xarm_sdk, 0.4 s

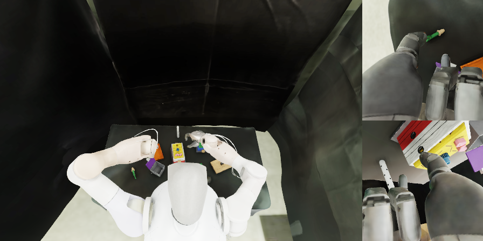R 517 -33 113, -3 45 -89, -98 -21 -7, 41, tips -49 -72 201, -45 -121 200, -22 -78 97, -3 -80 91, 16 -85 80. L 356 277 245, 7 77 -63, 49 -58 -65, 44, tips -48 71 197, -46 125 198, -25 78 97, -3 80 93, 15 86 83. Camera -113 10 1352, 56 0 -83, 0 -100 -1
right.set_servo_cartesian([517.3, -32.8, 112.6, -175.3, 26.2, -75.9])
right.set_gripper_position(365)
right.move_thumb(-49.3, -71.9, 200.5)
right.move_index(-45.4, -121.0, 199.6)
right.move_middle(-21.8, -78.3, 97.4)
right.move_ring(-2.6, -79.8, 90.8)
right.move_little(15.7, -85.5, 80.3)
left.set_servo_cartesian([355.8, 276.8, 244.8, -134.3, -24.8, 16.7])
left.set_gripper_position(382)
left.move_thumb(-47.6, 70.9, 197.3)
left.move_index(-45.8, 125.0, 197.9)
left.move_middle(-24.7, 78.4, 97.3)
left.move_ring(-2.9, 80.1, 93.4)
left.move_little(15.0, 85.5, 83.0)

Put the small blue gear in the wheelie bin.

right.set_servo_cartesian([468.5, 43.0, 127.0, -180.3, 29.7, -71.0])
right.set_gripper_position(386)
right.move_thumb(-49.2, -72.1, 200.5)
right.move_index(-45.2, -120.6, 199.5)
left.set_servo_cartesian([355.8, 276.9, 244.8, -134.4, -24.9, 16.8])
left.set_gripper_position(399)
left.move_thumb(-47.5, 71.2, 197.3)
